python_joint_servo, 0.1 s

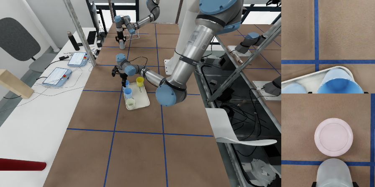R joints 58 -51 63 -75 126 131, 695 -384 70, 0 0 -100, -100 1 0, 64. L joints -49 -117 -87 -101 -122 -51, 559 344 74, 0 0 -100, -1 -100 0, 87. Camera 377 1052 914, 3 -58 -82, -100 -4 -1
right.servo_j([1.015, -0.891, 1.097, -1.310, 2.192, 2.279])
right.gripper.move(0.064)
left.servo_j([-0.861, -2.035, -1.512, -1.771, -2.127, -0.884])
left.gripper.move(0.087)

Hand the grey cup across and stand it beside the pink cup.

right.servo_j([1.011, -0.889, 1.084, -1.298, 2.189, 2.283])
right.gripper.move(0.024)
left.servo_j([-0.845, -2.040, -1.472, -1.817, -2.117, -0.899])
left.gripper.move(0.088)
